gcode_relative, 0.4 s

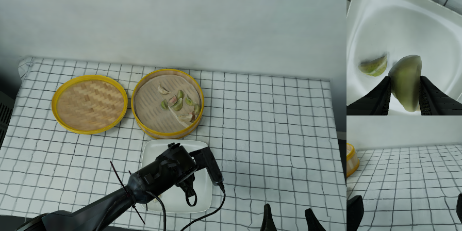R 180 -289 155, 96 1 -26, 0 -100 -6, 99. L 265 -12 114, 9 -5 -99, -91 -42 -6, 27. Camera 169 0 773, 38 4 -93, 9 -100 -1

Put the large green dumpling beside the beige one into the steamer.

T2 G91 G1 X51.9 Y25.1 Z3.2 A-0.2 B-2.8 C-2.8 S20.8
